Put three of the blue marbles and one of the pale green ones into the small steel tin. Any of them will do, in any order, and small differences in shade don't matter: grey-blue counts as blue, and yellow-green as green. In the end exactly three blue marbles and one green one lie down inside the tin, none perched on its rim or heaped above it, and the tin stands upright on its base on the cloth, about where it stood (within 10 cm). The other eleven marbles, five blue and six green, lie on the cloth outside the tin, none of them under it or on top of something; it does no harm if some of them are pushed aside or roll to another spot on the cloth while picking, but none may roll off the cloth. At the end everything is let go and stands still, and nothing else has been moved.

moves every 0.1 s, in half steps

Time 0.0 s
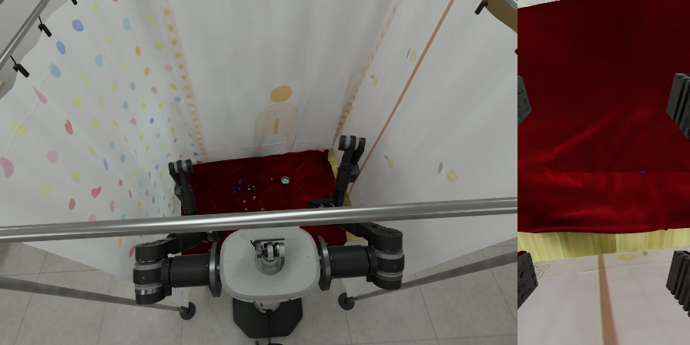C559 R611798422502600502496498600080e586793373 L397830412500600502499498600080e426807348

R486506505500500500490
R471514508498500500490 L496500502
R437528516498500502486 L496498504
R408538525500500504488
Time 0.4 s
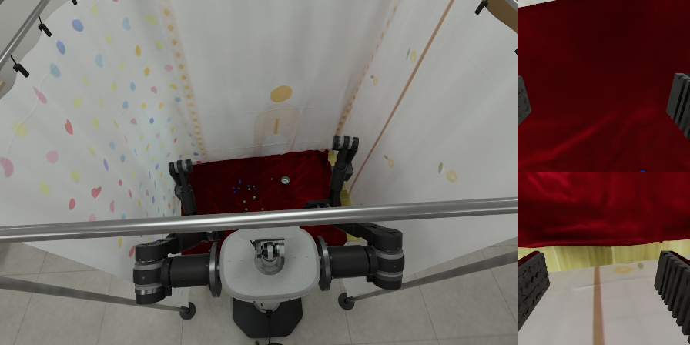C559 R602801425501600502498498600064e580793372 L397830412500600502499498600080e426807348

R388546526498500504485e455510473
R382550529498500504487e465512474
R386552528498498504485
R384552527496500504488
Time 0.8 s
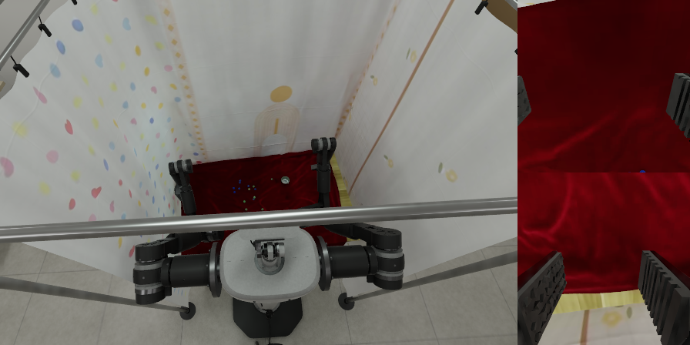C559 R577811432497600502500498600044e572794367 L397830412500600502499498600080e426807348

R386554528496500504485e506510494
R390554528498500502487e510508501
R394556528498500500495
R392558528498498502500
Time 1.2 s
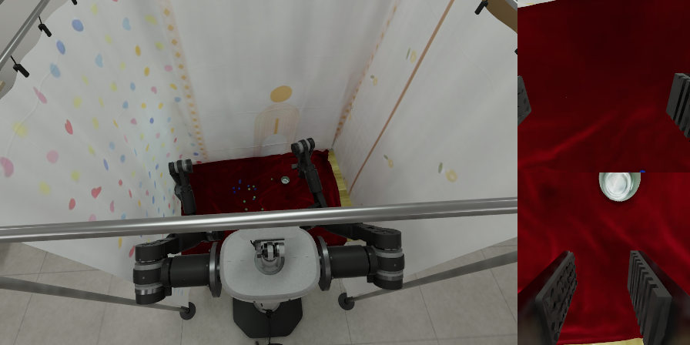C559 R552822440493600501502499600031e572794368 L397830412500600502499498600080e426807348

R390560526498500504500e505488516
R394562526e509482525
R402568526498500500500
R404570527498500502500
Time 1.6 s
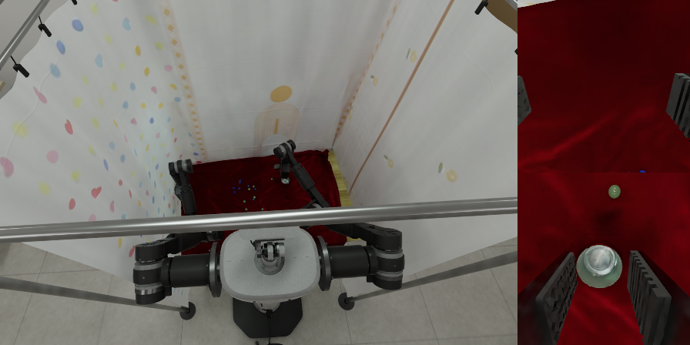C559 R528835447490599501503500600031e571789372 L397830412500600502499498600080e426807348

R423568518e502468530
R447568511
R478556507
R496542498498500500500
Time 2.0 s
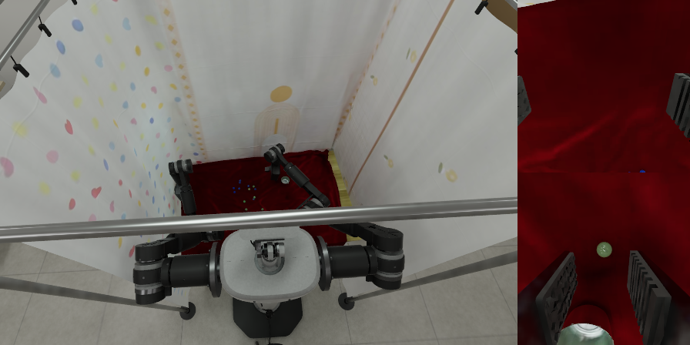C559 R517846450489599501503500600031e570783376 L397830412500600502499498600080e426807348

R500524498e522504509
R504512496e521502511
R512508501
R506508498
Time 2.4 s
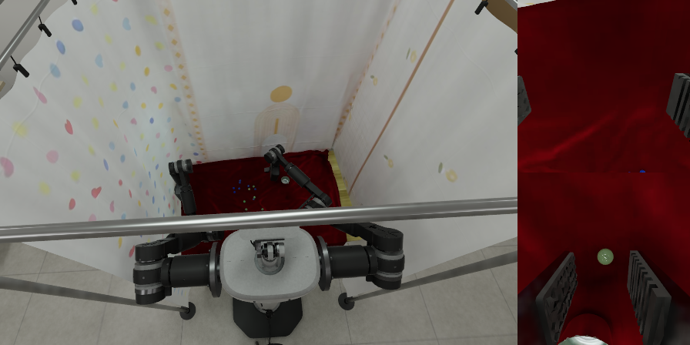C559 R517847449489599500503500600031e572783377 L397830412500600502499498600080e426807348

R504508496
R502508496
R502506498
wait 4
R500514502
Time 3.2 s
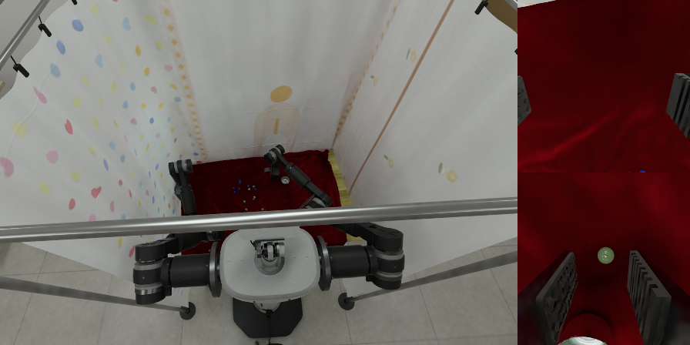C559 R517848449489599500503500600031e573783377 L397830412500600502499498600080e426807348

R500528502
R500530502
R500530502e521492517
R500522500e527492520
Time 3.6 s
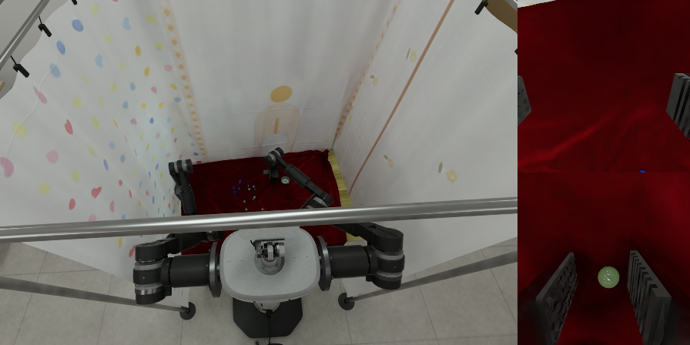C559 R516855449488599499503501600031e574783379 L397830412500600502499498600080e426807348

R510514505
R504508502
R500504500
Re513494511
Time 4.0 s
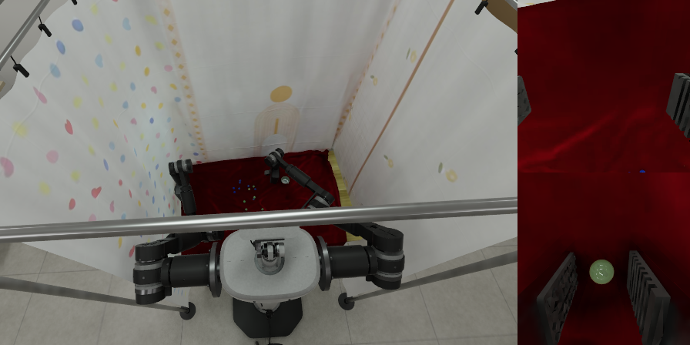C559 R517856450489599500503500600031e576782380 L397830412500600502499498600080e426807348

Re515494511
R506500502502500496478
R502500500500500498478
R498500500500500500493
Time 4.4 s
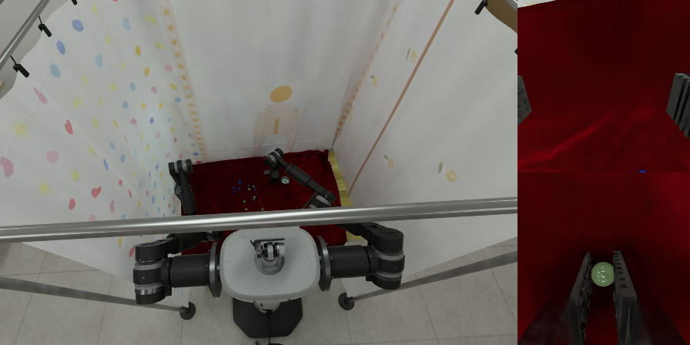C559 R517856450490599500503500600012e577781381 L397830412500600502499498600080e426807348

Re512496509
Re512496509
R506500502
R500500500500500500505
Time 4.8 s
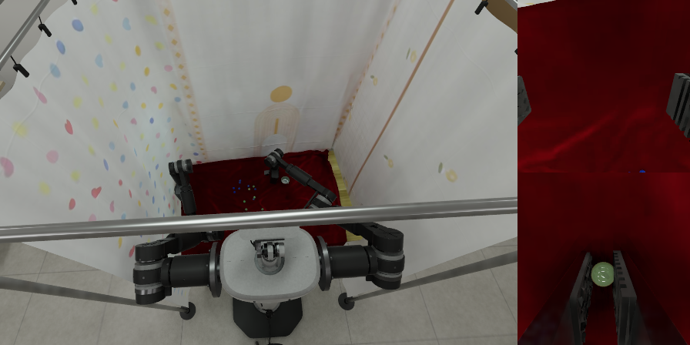C559 R517856450490599501503500600012e578781382 L397830412500600502499498600080e426807348

hold
hold
hold
hold
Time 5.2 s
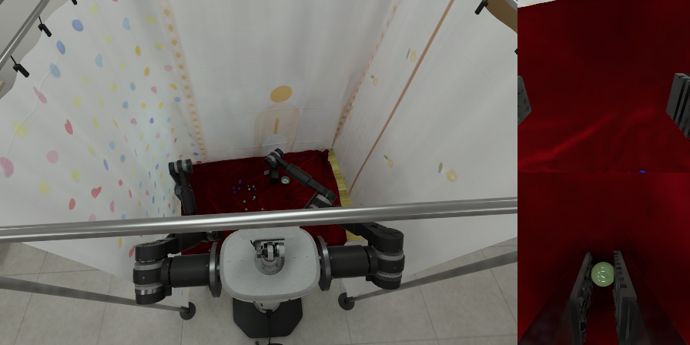C559 R517856450490599500503500600012e578781382 L397830412500600502499498600080e426807348

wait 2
R500494500
R502486500
R502474500
R504464500e525488515
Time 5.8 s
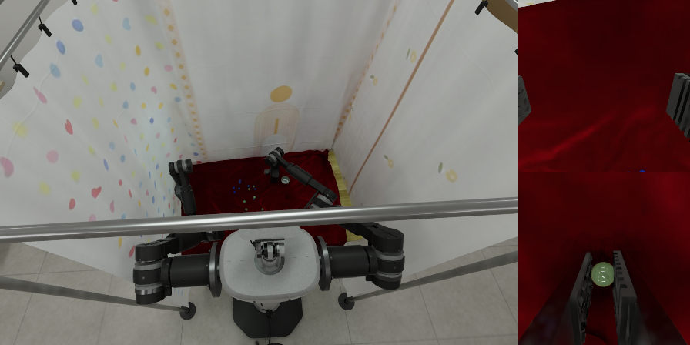C559 R517852449489599500503500600012e580781383 L397830412500600502499498600080e426807348

R512450499e535488520
R528438502502500496500
R559450491501500490500
R589466481501500488500
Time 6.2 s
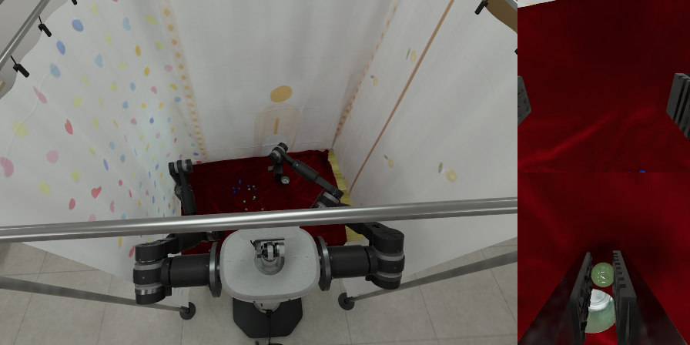C559 R526841447494600500503500600012e588781385 L397830412500600502499498600080e426807348

R581498483501500490500
R567524486501500490500
R539530492
R510526497
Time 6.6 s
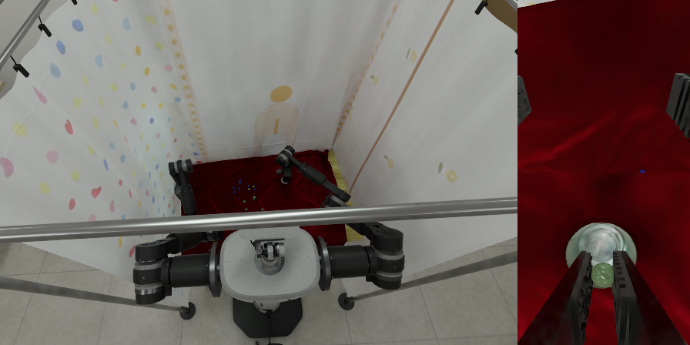C559 R537844445500600500504500600012e596786384 L397830412500600502499498600080e426807348

R504514498
R500504498
hold
hold
R500506500
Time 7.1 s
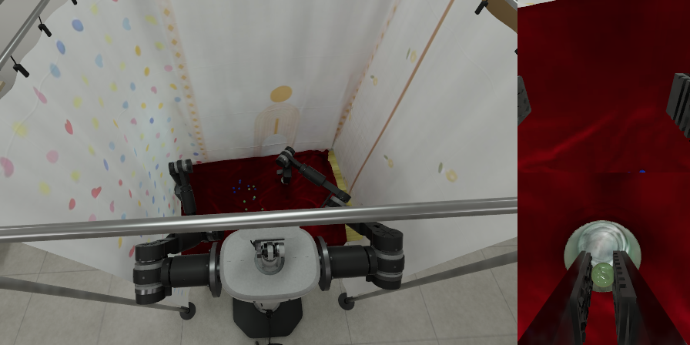C559 R537846445500600500504500600012e597786383 L397830412500600502499498600080e426807348

R500514500
R500516500
R498514500
R500510500
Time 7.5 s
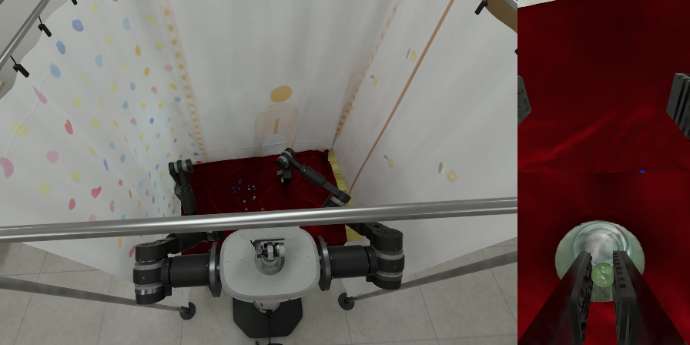C559 R538849445500600500504500600012e597787383 L397830412500600502499498600080e426807348

R500506500
R500502498500500500514
R500500498500500500506
hold
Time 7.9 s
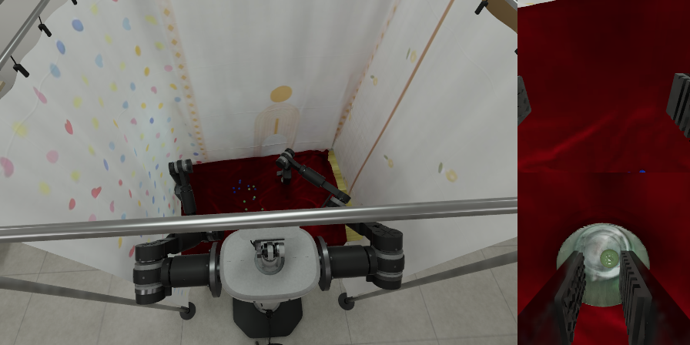C559 R538849445500600500504500600020e597787383 L397830412500600502499498600080e426807348

hold
hold
hold
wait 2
R500494500
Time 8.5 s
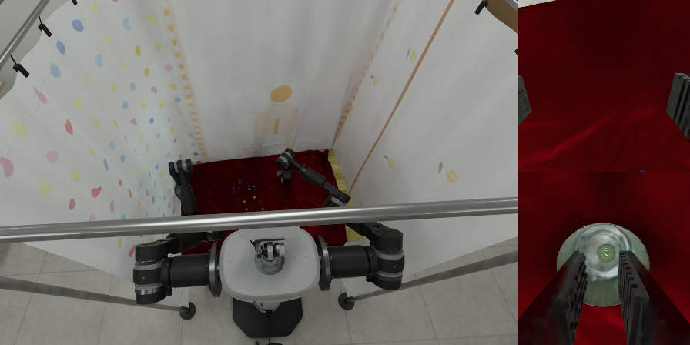C559 R538849445500600500504500600019e597787383 L397830412500600502499498600080e426807348

R500486500
R500470502
R500458502
R464462496502502508510
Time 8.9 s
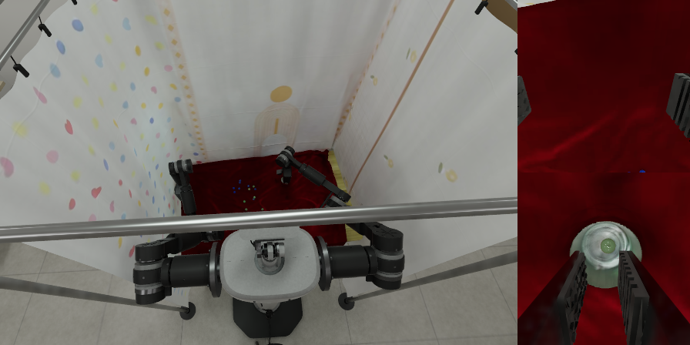C559 R536843444499600501504500600022e596786383 L397830412500600502499498600080e426807348

R430470490501502516510
R403482480501502524500
R385490477502504528500
R379498473500504528500
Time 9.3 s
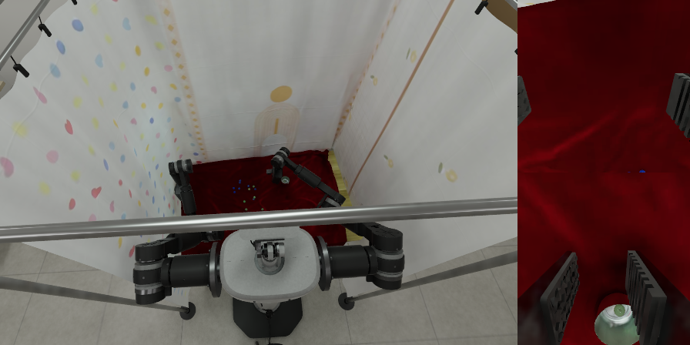C559 R515839441481598502506499600029e589788381 L397830412500600502499498600080e426807348

R377500473500504528500
R379504475501504526500
R379506473501502526500
R381512475501502526500
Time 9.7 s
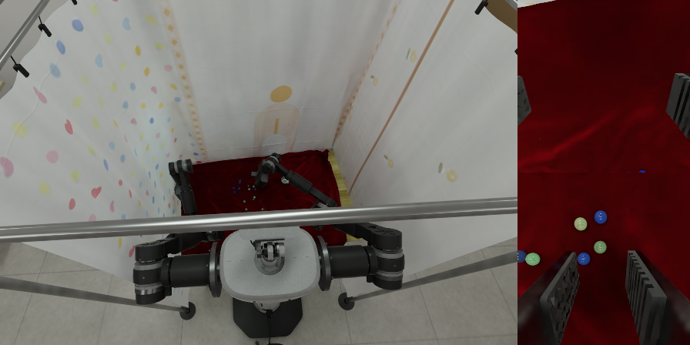C559 R489840437462592505509499600029e579790375 L397830412500600502499498600080e426807348

R383518475501504524500
R405526481501504518500
R425534486499502512500
R454530491
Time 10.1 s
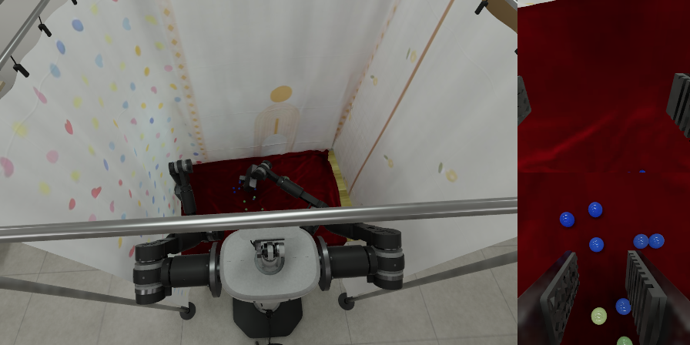C559 R471846434451587506512500599029e570791371 L397830412500600502499498600080e426807348

R476524495
R490512499e503490512
Re509494511
hold
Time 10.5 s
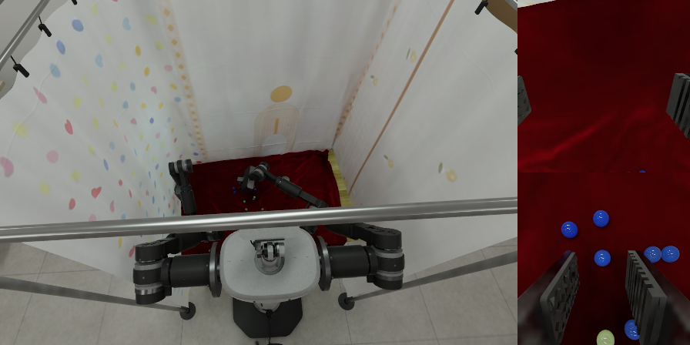C559 R469848433450587506512500599029e569789372 L397830412500600502499498600080e426807348

hold
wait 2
R494510502
R488522501
R484524501
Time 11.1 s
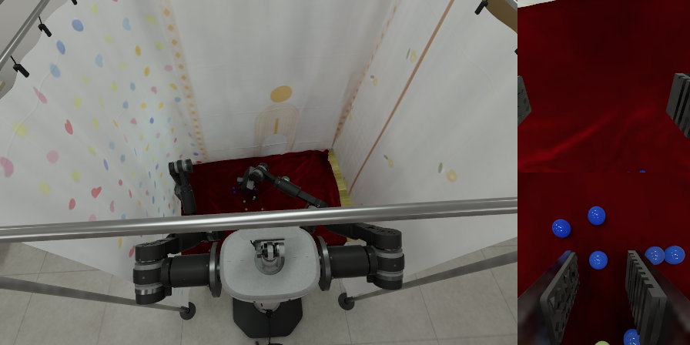C559 R467852434450587506512500599029e568788372 L397830412500600502499498600080e426807348

R484524501
R492520504
R496514504
R496506502
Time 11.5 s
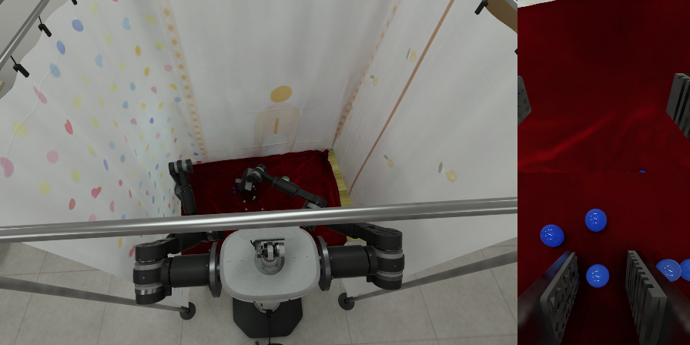C559 R465855434451587506512500599029e567785375 L397830412500600502499498600080e426807348

hold
R500502500500500500480
R500502500500500502480
R500502500500500500493
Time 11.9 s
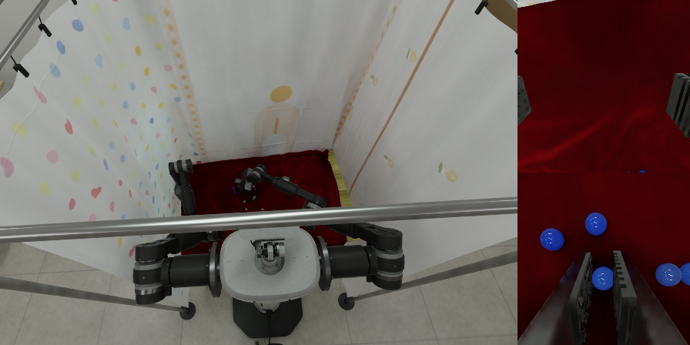C559 R465855434450587506512500599012e567784375 L397830412500600502499498600080e426807348

hold
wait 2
R500500500500500500505
R504494500
R506488498
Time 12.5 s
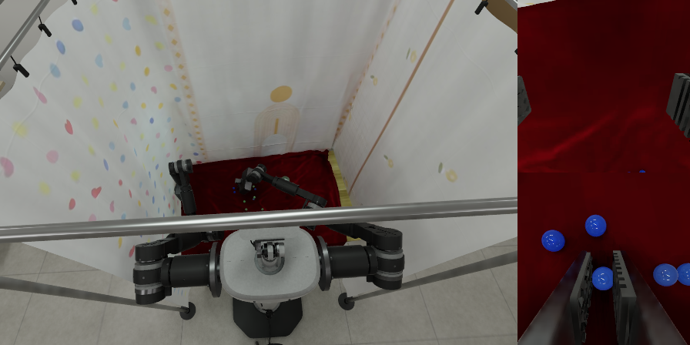C559 R465854434450586506512500599012e567784375 L397830412500600502499498600080e426807348

R514478499
R520470499
R536458504500500496500
R550450509498500492500
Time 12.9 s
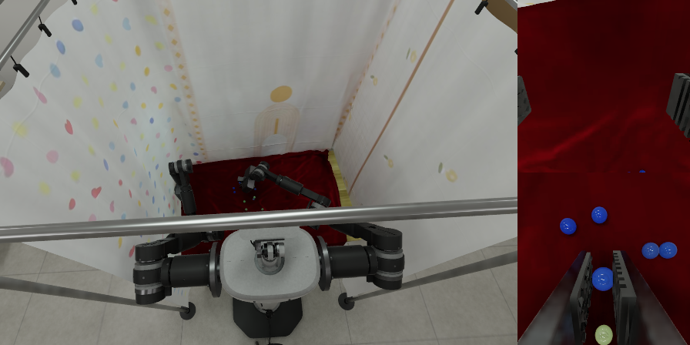C559 R471847434452588505512501599012e574786377 L397830412500600502499498600080e426807348

R585458517499500484500e533504512
R615470523499500476500e539506510
R621480523497500476500
R625486523497500474500
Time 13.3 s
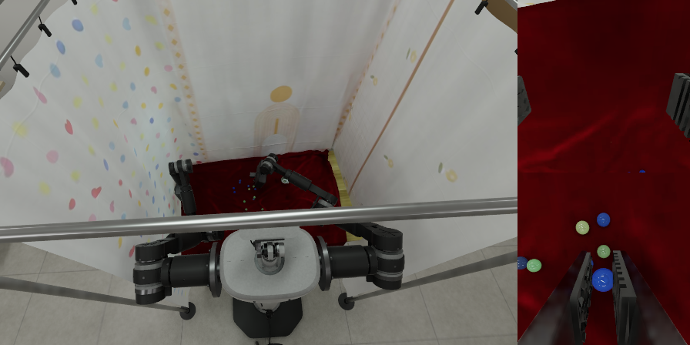C559 R494841437469595503511501599012e582786380 L397830412500600502499498600080e426807348

R627492525497500474500
R627496527497500474500e538502508
R627500527499502474500e534506502
R619504519497502476500
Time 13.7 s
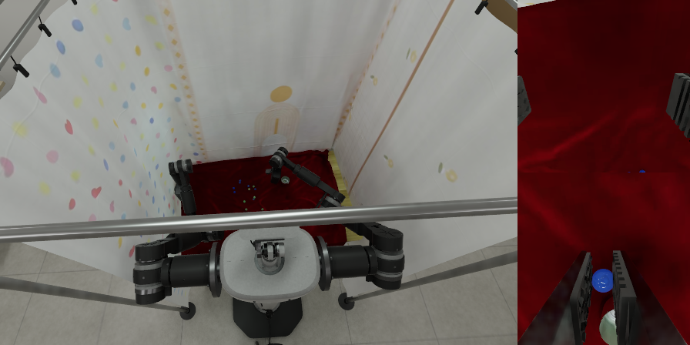C559 R521840442488599501511500599012e591785383 L397830412500600502499498600080e426807348

R605514518497500478500
R589518517499500482500
R554522509499500490500e510514493
R524526505e497516488
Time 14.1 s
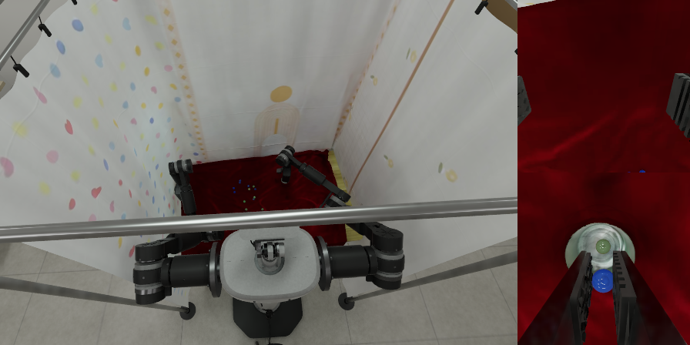C559 R537843445499600501511499599012e596786384 L397830412500600502499498600080e426807348

R504516496
R502504498
hold
hold
R500506502
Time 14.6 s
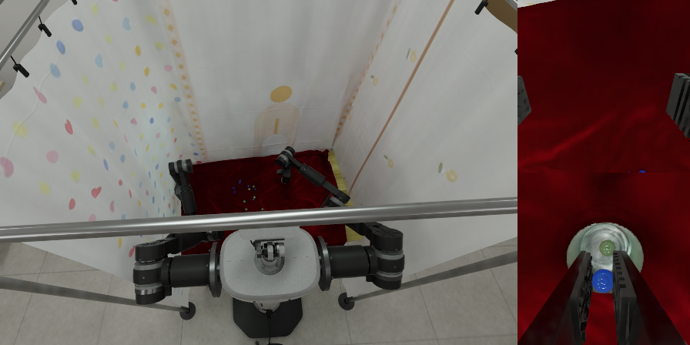C559 R537846445499600500511500599012e596787383 L397830412500600502499498600080e426807348

R502512502
R502514500
R500516500
R500510500
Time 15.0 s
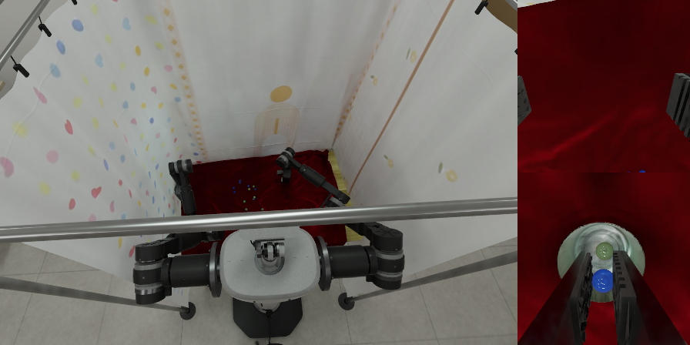C559 R538848445499600500512500599012e596787382 L397830412500600502499498600080e426807348

R500504500
R500502500500500498514
R500502500500500498506
hold
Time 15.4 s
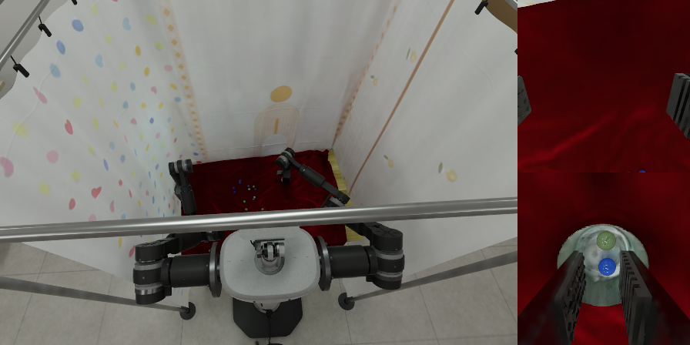C559 R538849445500600500512500599020e596787382 L397830412500600502499498600080e426807348

hold
hold
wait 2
R500494500
R500486500
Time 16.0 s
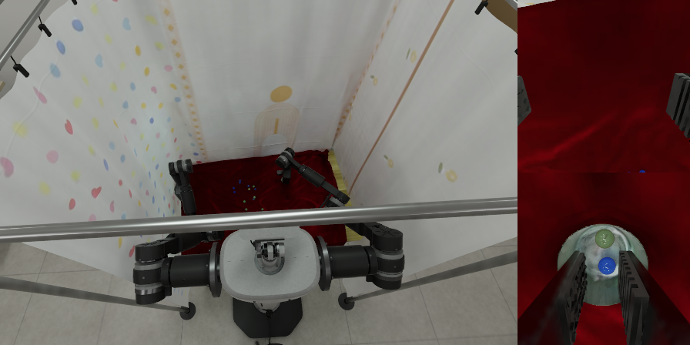C559 R538849445500600500512500599019e596787382 L397830412500600502499498600080e426807348

R500472500
R500460500
R469464488507508518510
R437470472512518535510
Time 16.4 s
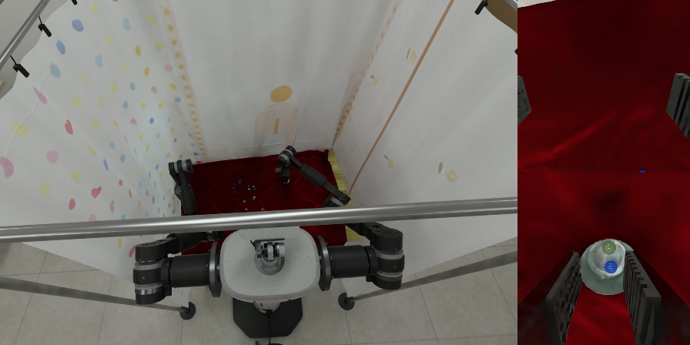C559 R532840443491600504516498599027e596790379 L397830412500600502499498600080e426807348

R420492457511522547500e489596411
R405506450515524555500e469612378
R391520440513526557500
R391528444513524555500
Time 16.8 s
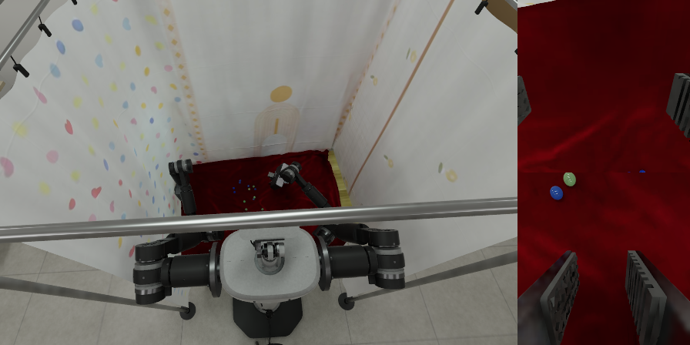C559 R512840436455587522536496593029e592810358 L397830412500600502499498600080e426807348

R402540456509518545500e438566362
R414548467506516534500e425542380
R433538480499510520500
R464534492498502506500
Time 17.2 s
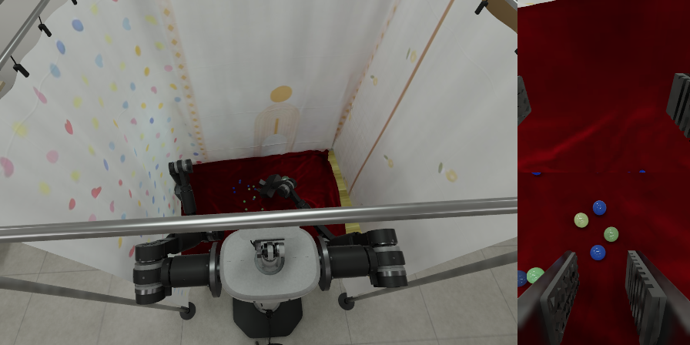C559 R497847431441575529545500590029e583818339 L397830412500600502499498600080e426807348

R486514503
R498504500
hold
hold
R492510502
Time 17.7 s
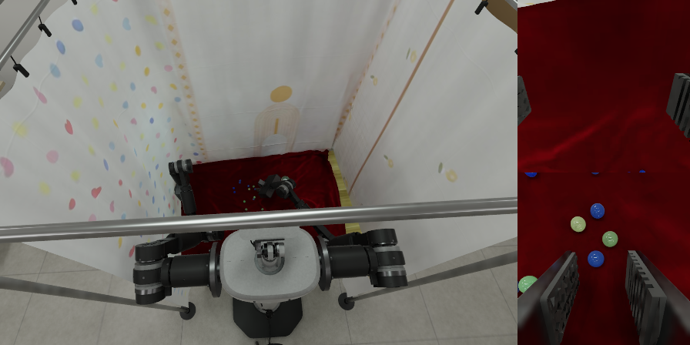C559 R495849432440574531545500589029e582818338 L397830412500600502499498600080e426807348

R484518503
R482520505
R480520507
R486516505
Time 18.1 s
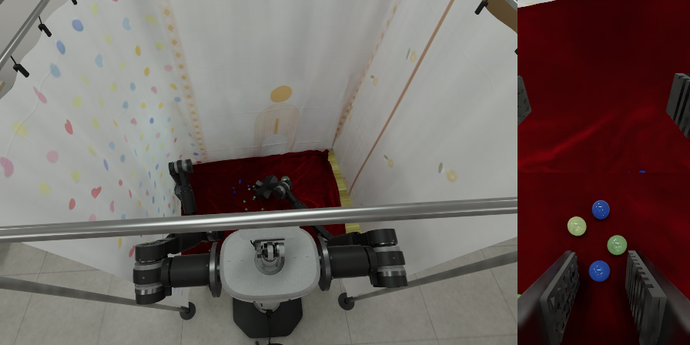C559 R491854433440574530545500589029e580817339 L397830412500600502499498600080e426807348

R492510504
R496506504
R498502502
R500502500498500500480
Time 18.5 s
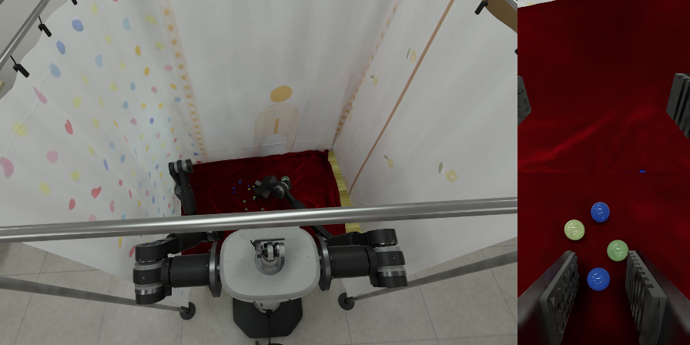C559 R490854433440574530545500589022e580817340 L397830412500600502499498600080e426807348

R498500500498500500480
R500500502500500500493
hold
hold
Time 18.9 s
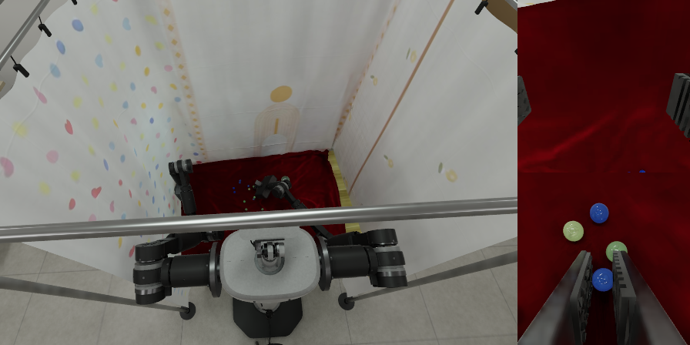C559 R490854434440574530545500589012e580817340 L397830412500600502499498600080e426807348

hold
R504494498500500500505
R508490494
R514480493
R521474489
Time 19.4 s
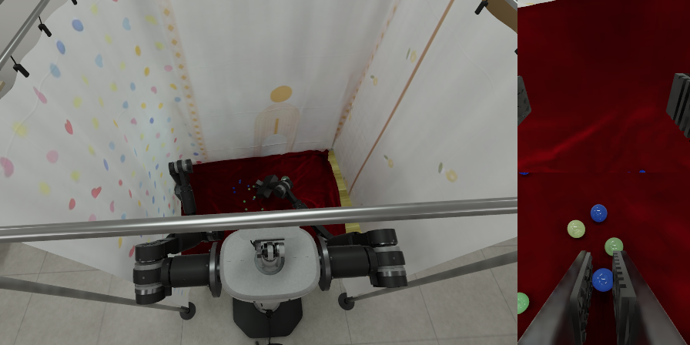C559 R492852433440574530545501589012e580817339 L397830412500600502499498600080e426807348

R538456502497494488500
R551440513493490478500
R584444537492482463500e505452594
R614460547489474449500e513432619
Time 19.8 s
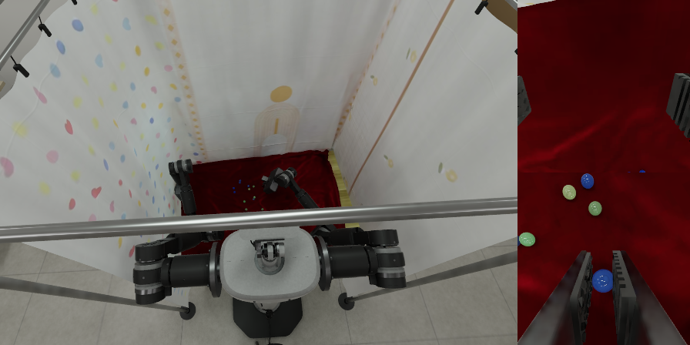C559 R507843434456588517534499594012e582810353 L397830412500600502499498600080e426807348

R621470553487476445500
R623480555487476445500
R609494548489478451500
R596506542490482457500
